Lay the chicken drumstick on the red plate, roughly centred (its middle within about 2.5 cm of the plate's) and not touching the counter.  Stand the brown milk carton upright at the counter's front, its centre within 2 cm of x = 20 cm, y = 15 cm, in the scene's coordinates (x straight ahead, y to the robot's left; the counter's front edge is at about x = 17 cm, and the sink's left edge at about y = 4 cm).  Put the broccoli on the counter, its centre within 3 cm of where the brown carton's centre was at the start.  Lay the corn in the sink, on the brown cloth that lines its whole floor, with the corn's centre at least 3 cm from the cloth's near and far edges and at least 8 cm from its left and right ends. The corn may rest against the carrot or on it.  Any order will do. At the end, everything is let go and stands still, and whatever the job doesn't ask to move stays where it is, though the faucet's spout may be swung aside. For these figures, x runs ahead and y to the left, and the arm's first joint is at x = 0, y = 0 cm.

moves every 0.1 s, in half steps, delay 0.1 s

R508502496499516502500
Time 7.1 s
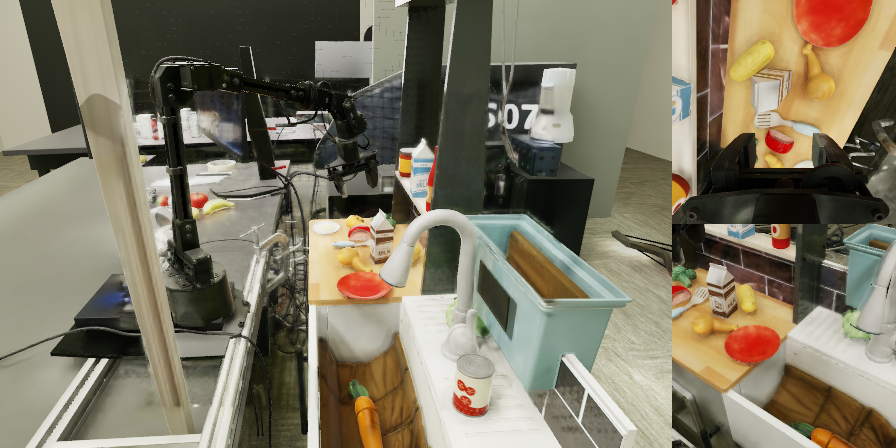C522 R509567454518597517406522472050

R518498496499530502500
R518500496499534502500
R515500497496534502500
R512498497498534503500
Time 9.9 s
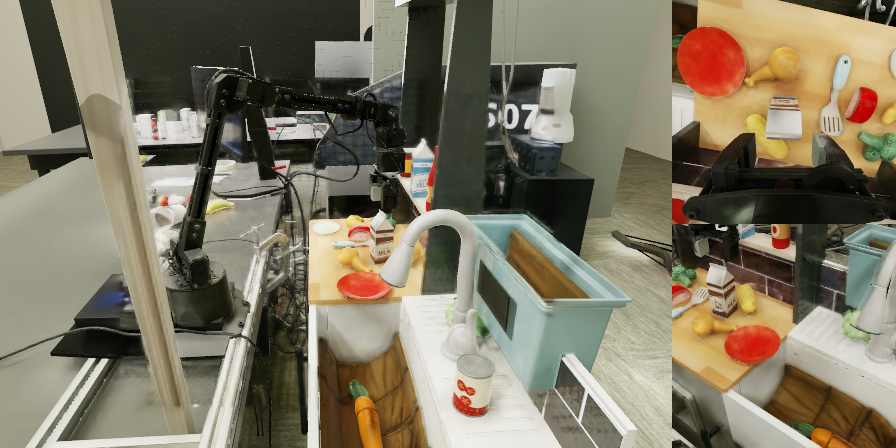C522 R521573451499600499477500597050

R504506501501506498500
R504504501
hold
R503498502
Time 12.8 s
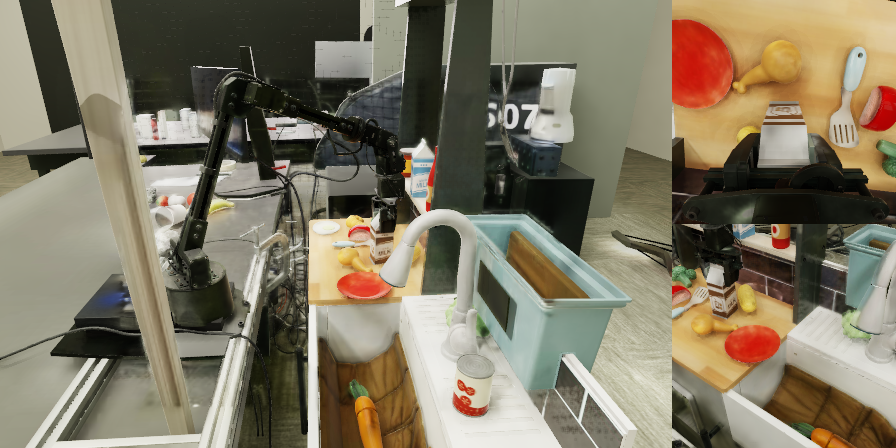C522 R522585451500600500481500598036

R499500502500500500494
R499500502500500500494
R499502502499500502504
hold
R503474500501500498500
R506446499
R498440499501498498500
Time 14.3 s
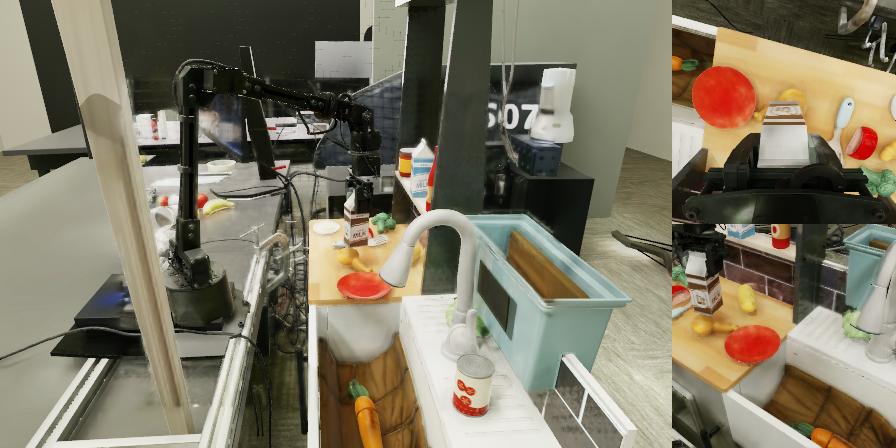C522 R507573444497600498470501595036

R456496491502488497500
R455506490502486497500
R465504493502490497500
R475508496502492497500
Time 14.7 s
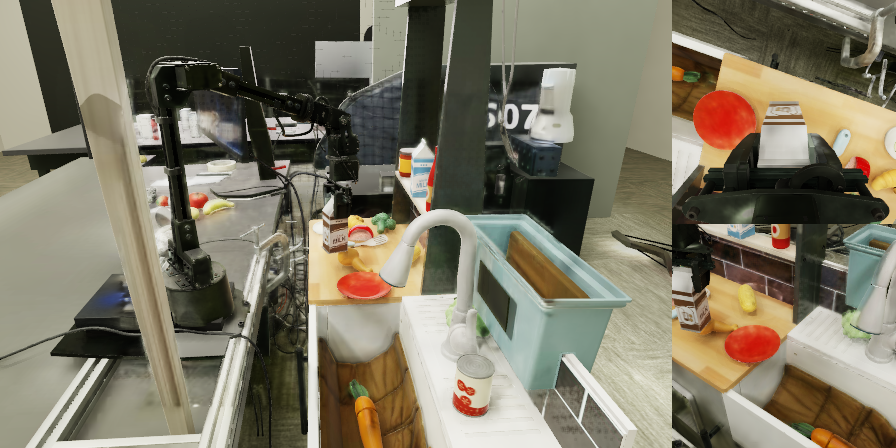C522 R498575442498600498463501593036

R478516495502490497500
R481514495501492498500
R490510500502494497500
R493512502
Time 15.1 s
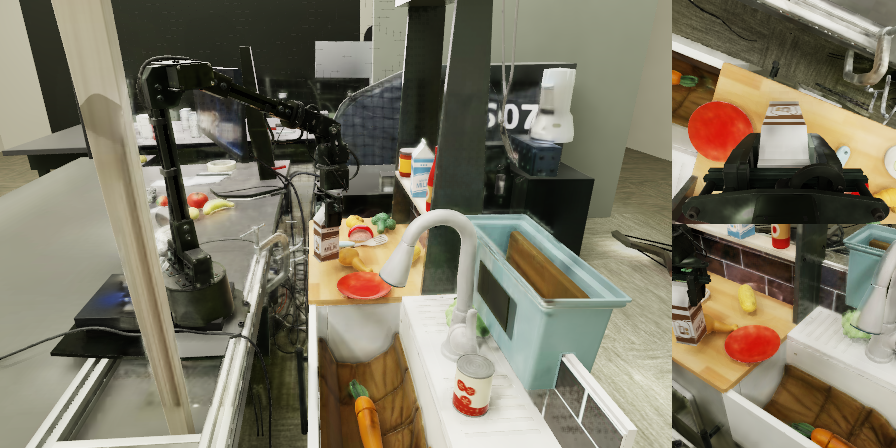C522 R495578441498600499459500591036

R493514502
R496512502
R496510502500498500500
R496512502
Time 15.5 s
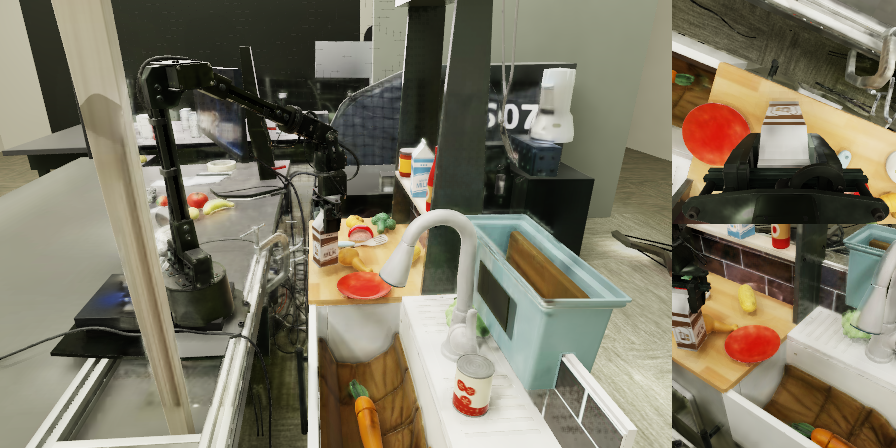C522 R494581440499600500458500591036

R496512502
R496508502
R499504502
hold
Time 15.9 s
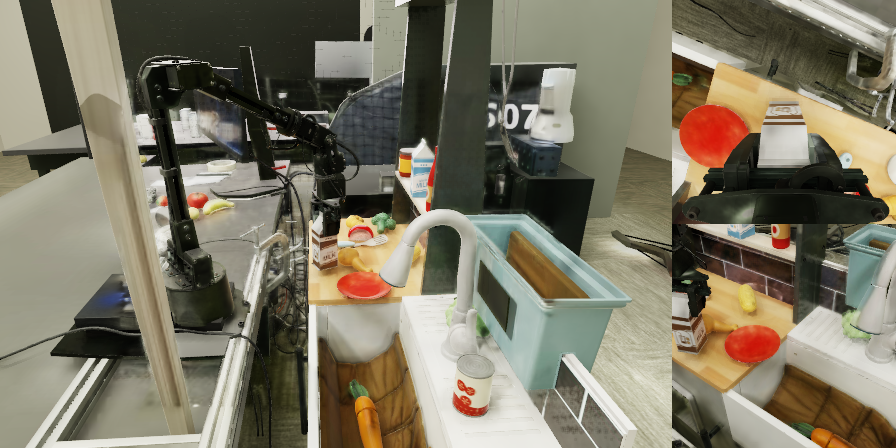C522 R494582440500600500458500591036

hold
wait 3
R498504503
R495510503
R492516501
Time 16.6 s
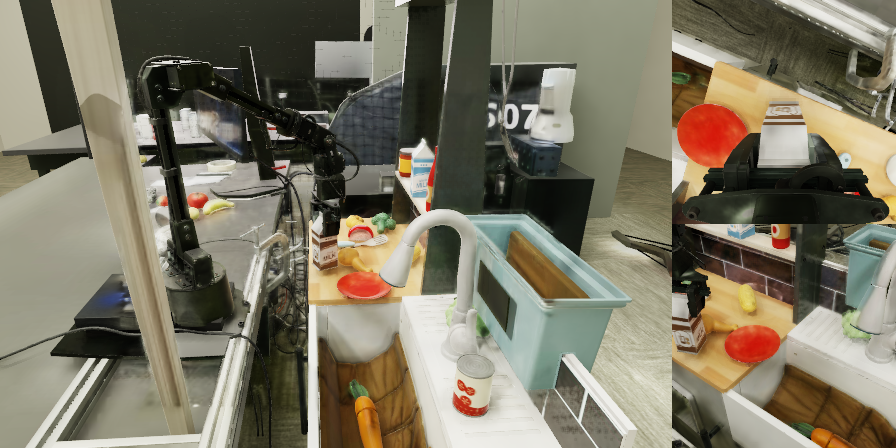C522 R494583441501600501457500590036

R494510501
R497508500
R500510500
R498508499499500502514
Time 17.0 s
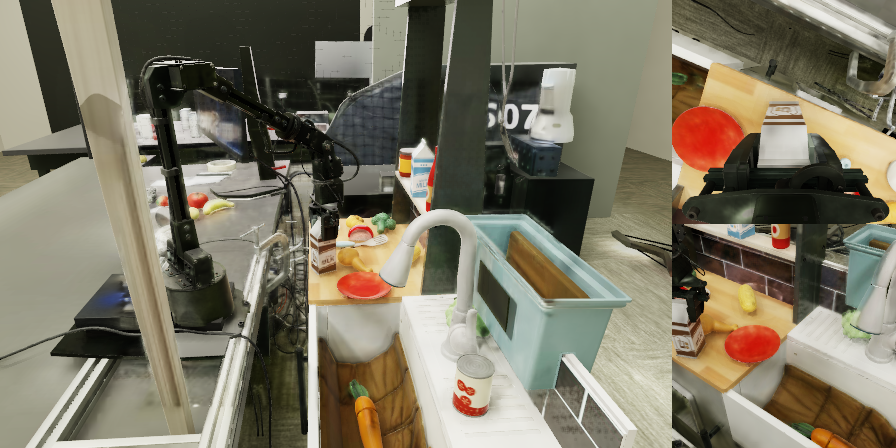C522 R493585441501600501456500590036

R498506499499502502513
R498502499499502502509
hold
hold
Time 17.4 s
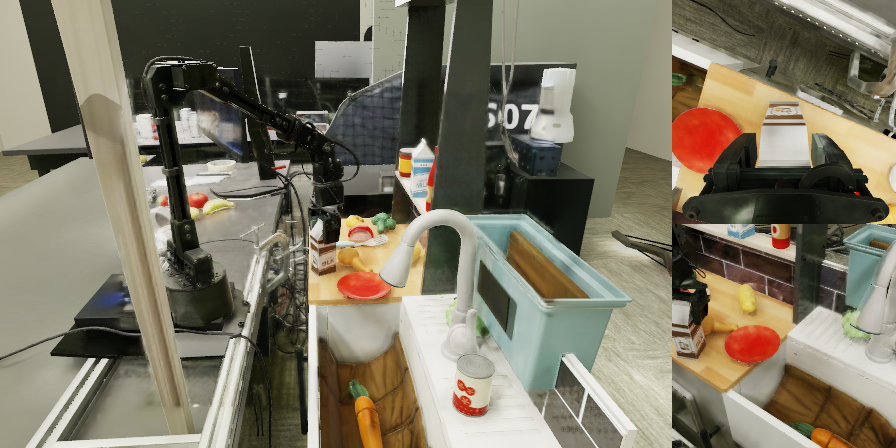C522 R493586441500600500456500590048

hold
R506468499501500498500
R511436499
R512442501501498496500
R516460505503496490500
R528484510499490489500
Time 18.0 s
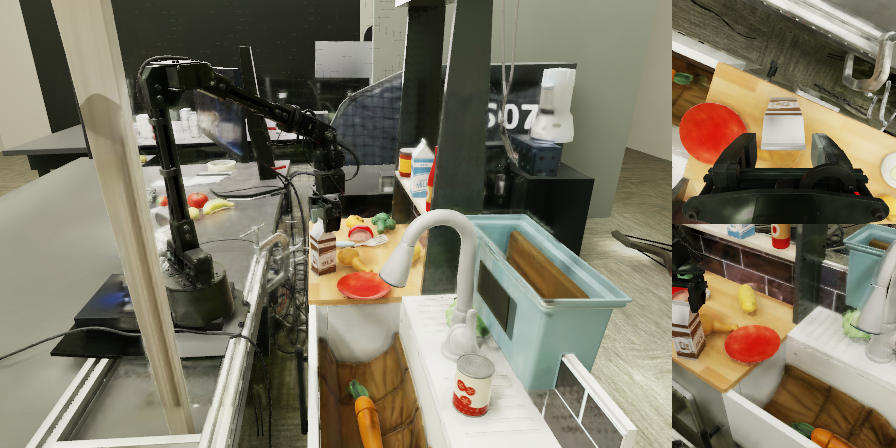C522 R494580441499600499456500590048

R539496515497486485500
R554508519492482478500
R561518523489476476500
R564522522489474476494
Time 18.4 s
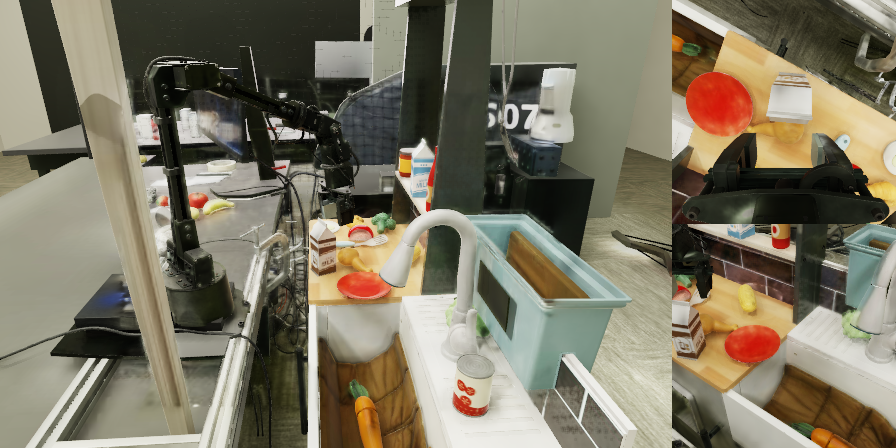C522 R501579444510599497448508585048

R562520518489474476494
R561520513489474476494
R563518511489474476500
R562516508489474476500
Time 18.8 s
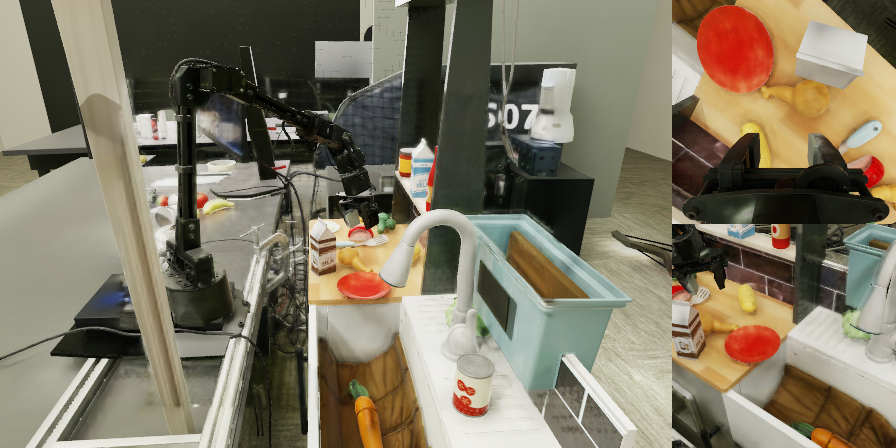C522 R513583447528596494436523573042

R561516507490476477500
R542508502494486485500
R534510502496490489500
R539510503496488486500
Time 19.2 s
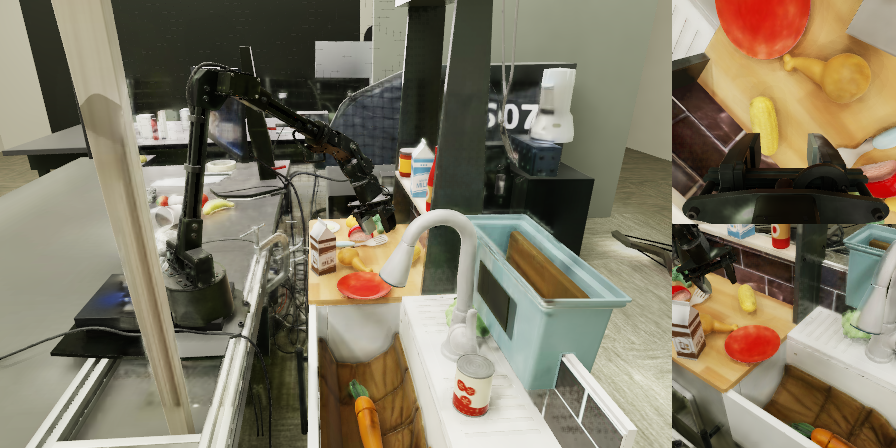C522 R521586450540591494430535562041

R540510501496488486500
R534508496496492489500
R526508493498496493500
R523508493
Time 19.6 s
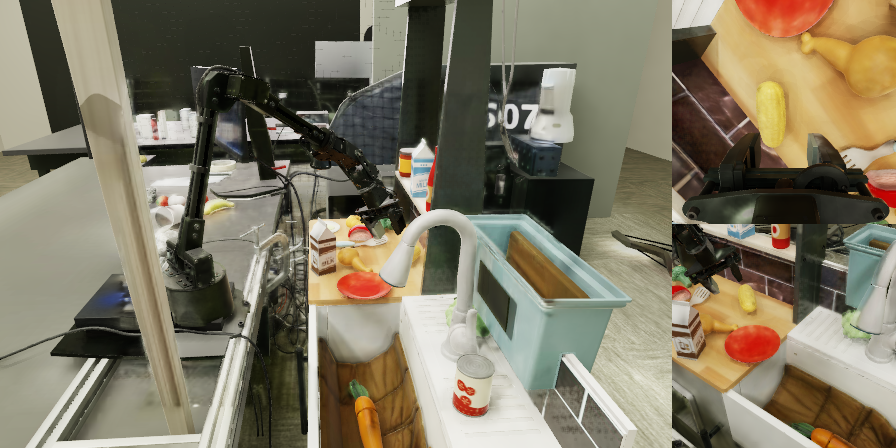C522 R526589451546589495427541555041

R522508492
R521508493
R522506492499500494500
R522506492
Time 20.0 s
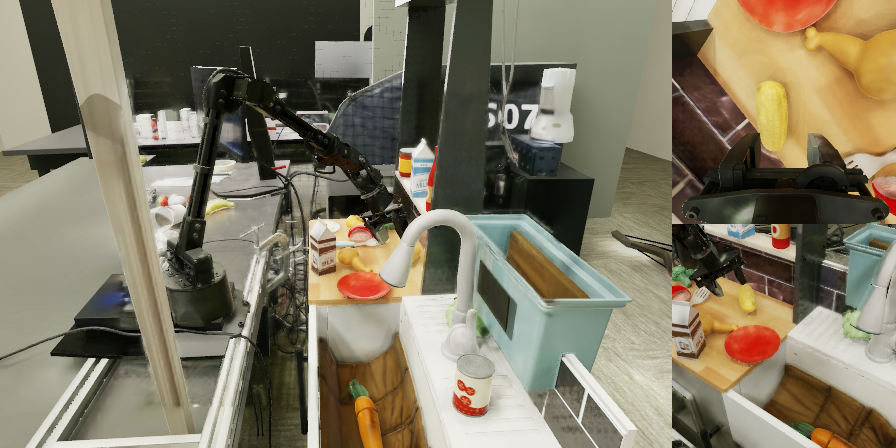C522 R528591451547588495427541555041

R516502492
R513498493
R512496494
R512494494
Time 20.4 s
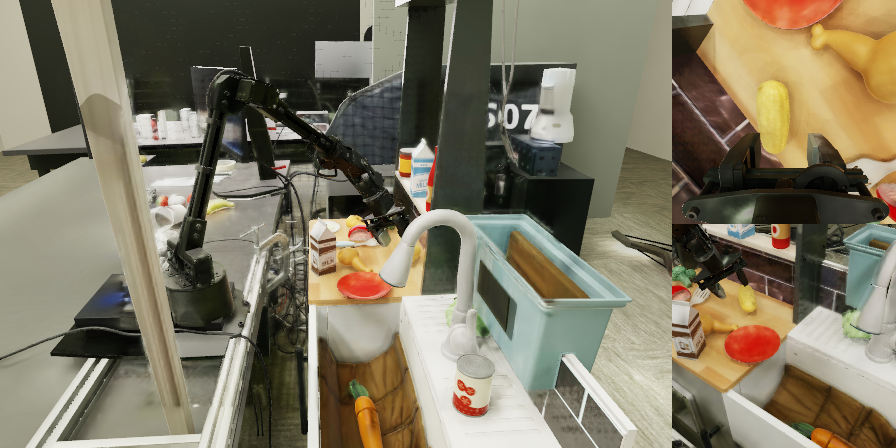C522 R529593451547588495427542554041

R512494494
R512494494
R508498493
R505498497
hold
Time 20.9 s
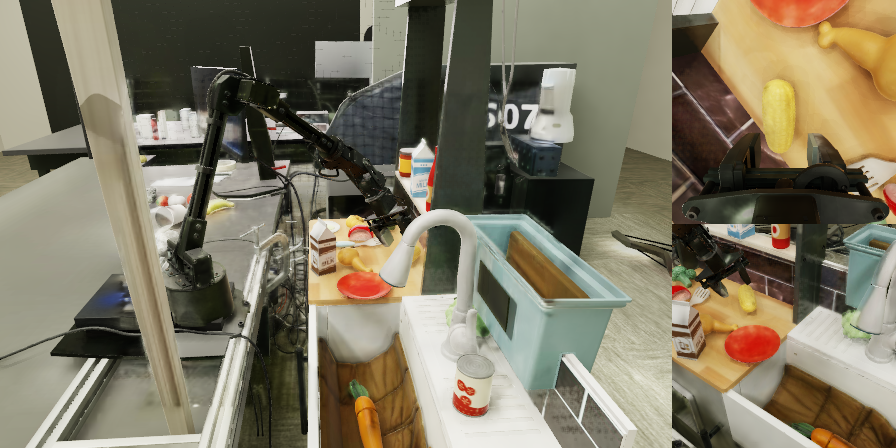C522 R530592450548587495428543554041

hold
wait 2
R507510498
R514518496
R514526496
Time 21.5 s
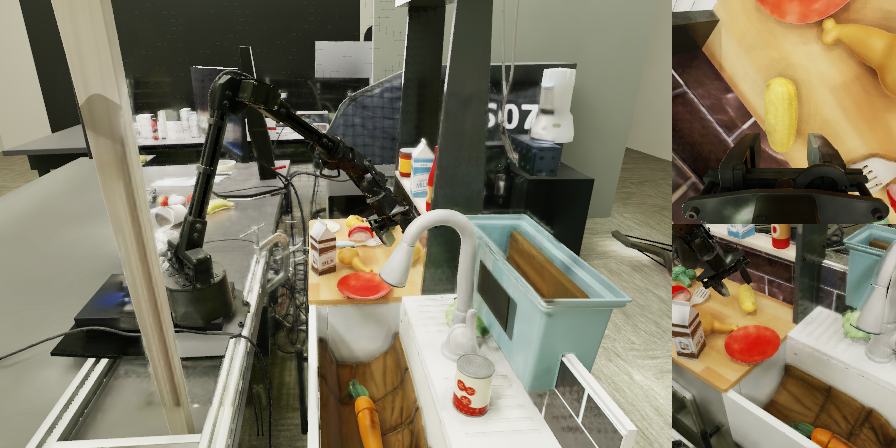C522 R531593450549587496428543554041

R512522494
R508514496
R507512498
R508512499
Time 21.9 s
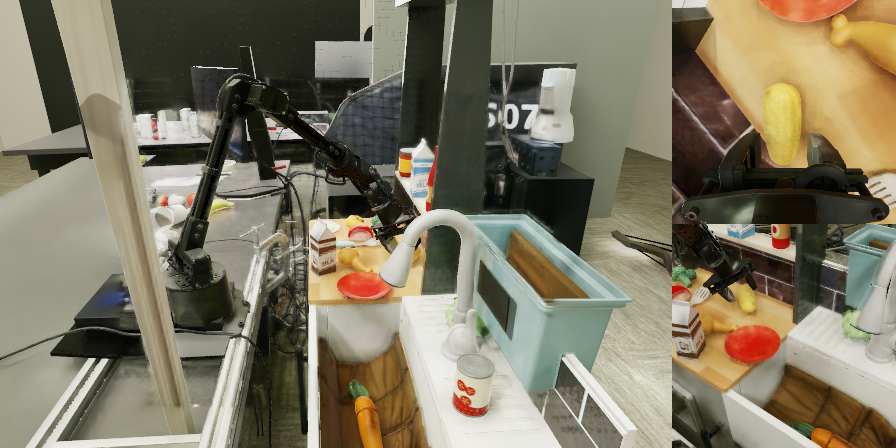C522 R534597449549587495428543554041

R507514501
R505514497
R507514498
R506510499
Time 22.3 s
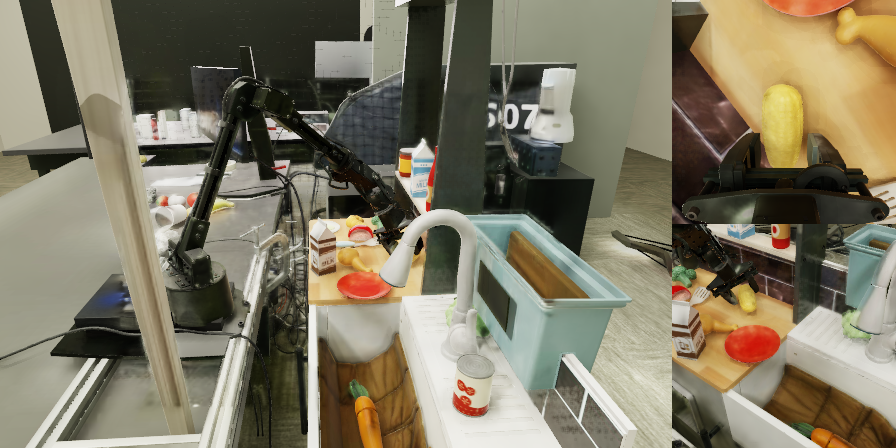C522 R535599449549587495428543554041

R504506498500500500494
R498506499499500502494
R500508497499500502488
R498506499499500502488
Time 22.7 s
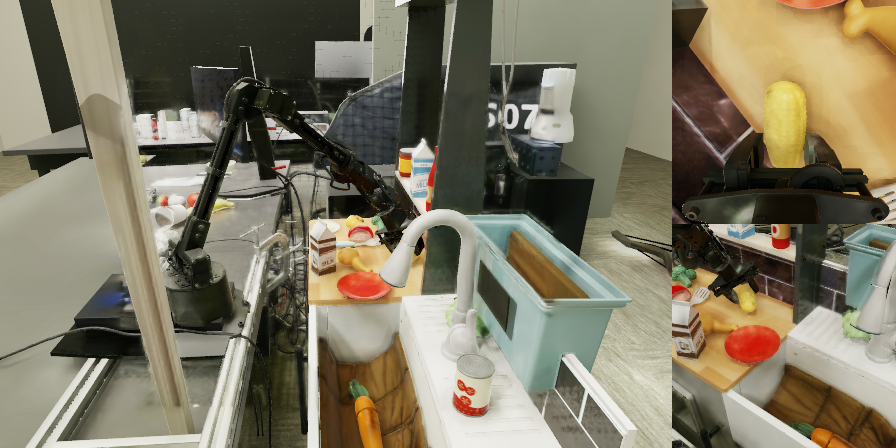C522 R536599450549587496428544554034

R498504499499500502488
R498502499499500502488
R498504496499500502488
R498504499500502500494
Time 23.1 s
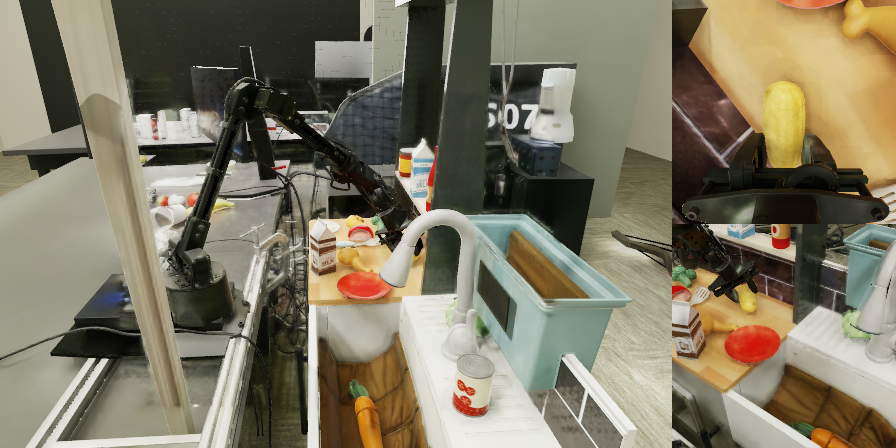C522 R536599450549587496428544554030

R498502499500500500494
R483484499499500502494
R466466501498502503504
R467456500502506501500
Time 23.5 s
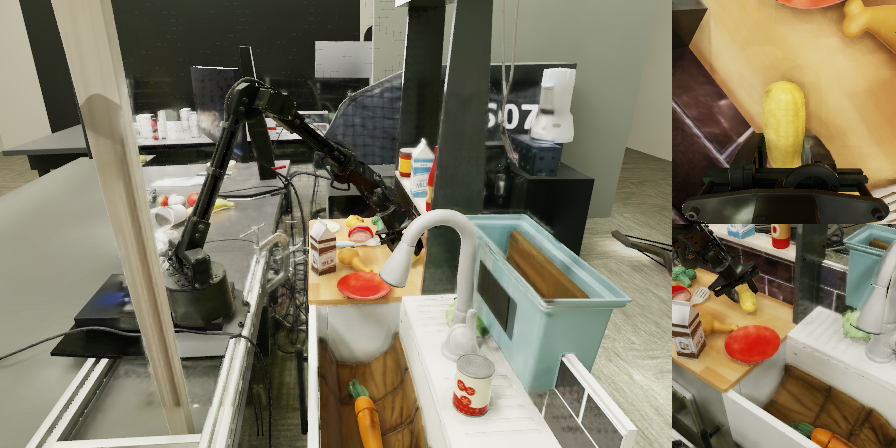C522 R535599449549587495428544555030

R471458492504512501500
R473458479507522501500
R470462461506532502500
R469466452509536502500
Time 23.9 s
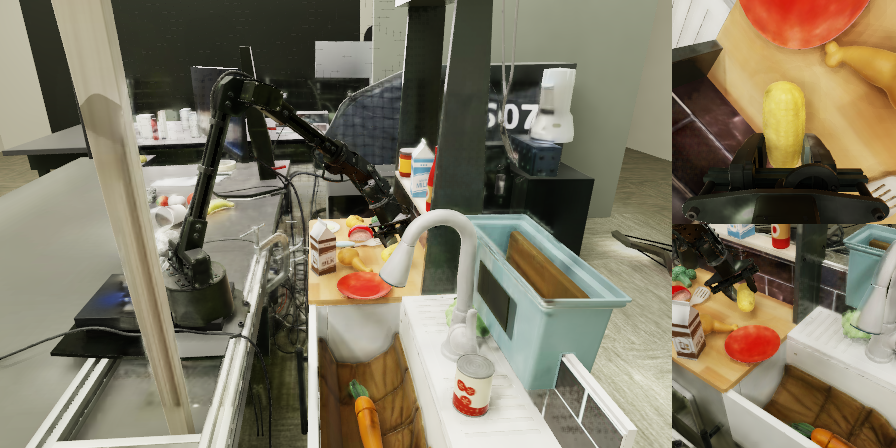C522 R530594444546588489434542562030

R471472449509538502500
R475476442509540505500
R476480440510540503500
R474482439512540501500
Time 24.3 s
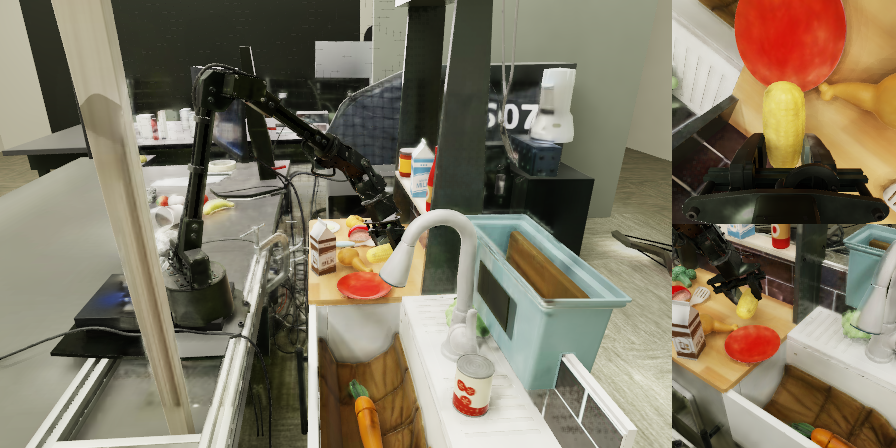C522 R525591435539590483451536579030

R474486439512540501500
R476488440512540501500
R476490440512540501500
R479492445514540498500
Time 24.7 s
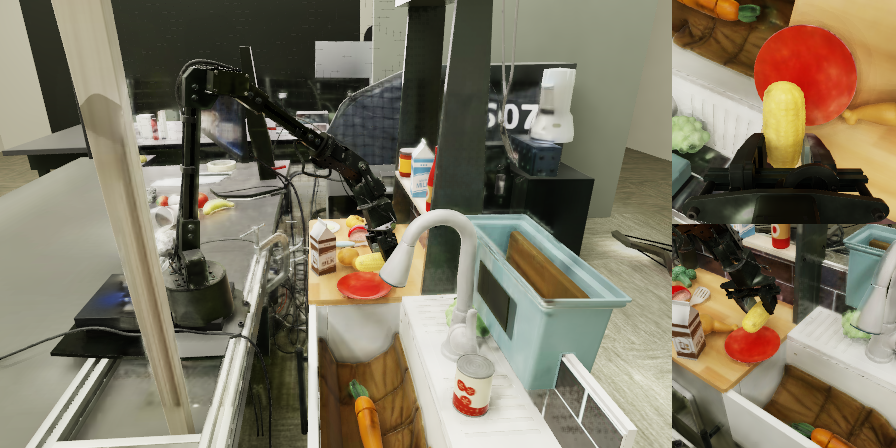C522 R521590423532592480472530591030

R481494447515540497500
R483498448515538497500
R484502446514540498500
R486506450514540496500
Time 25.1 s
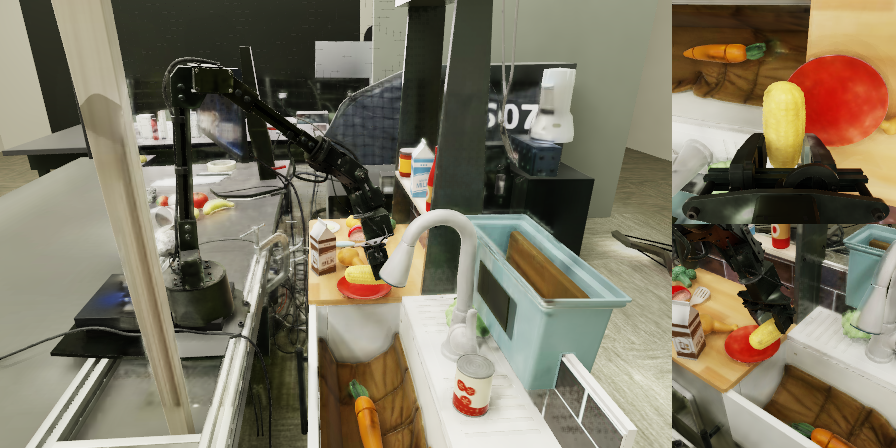C522 R517591412525595479498523597030

R486508453514540496500
R485512458514540496500
R487516459514540496500
R489520463514538496500
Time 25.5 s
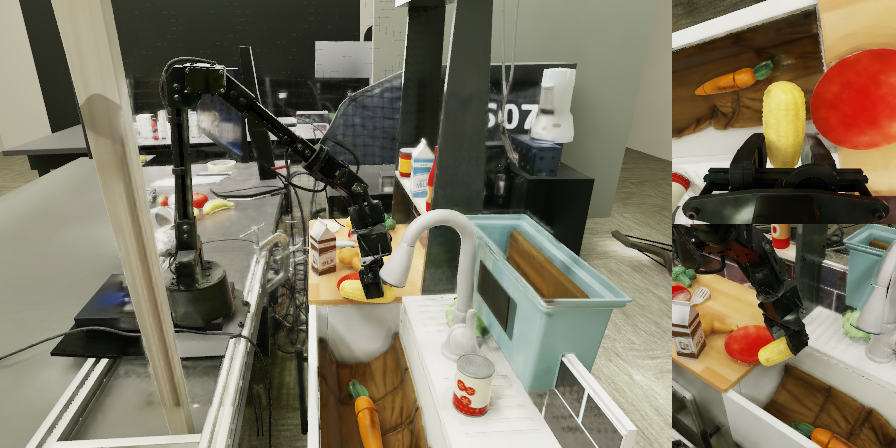C522 R514595402521596480524514596030

R490524464511540496500
R492524468511540496500
R492526471509538495500
R494528475509538495500
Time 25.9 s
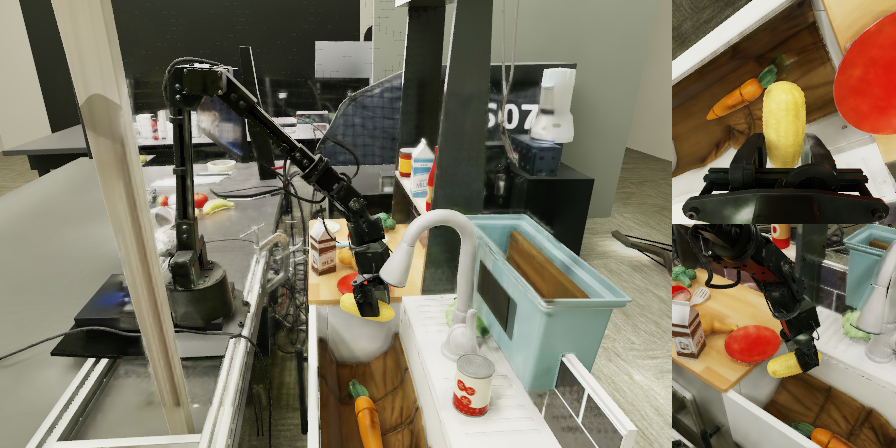C522 R513598396521596482550505587030

R496528476507536495500
R497530478508538493500
R496532479507536495500
R499534482505536494500
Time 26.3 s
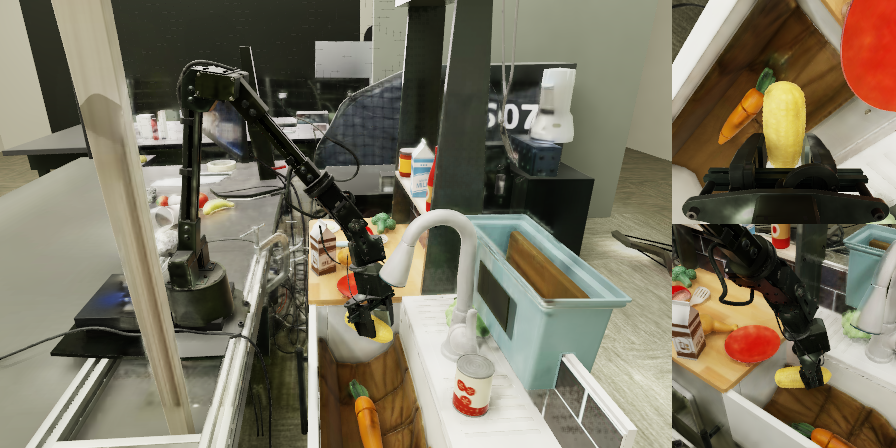C522 R513604391520596483572497569030

R503534487505536494500
R506534489505536494500
R513534490503536492500
R512540491502534491500
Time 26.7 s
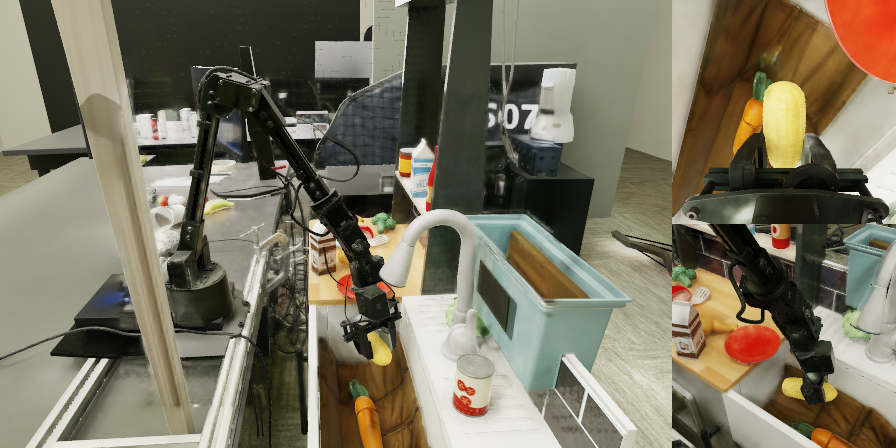C522 R513612388519596481588492546030

R509542495503532492500
R507526498502518497500
R507520501500508497500
R507520501501508496500
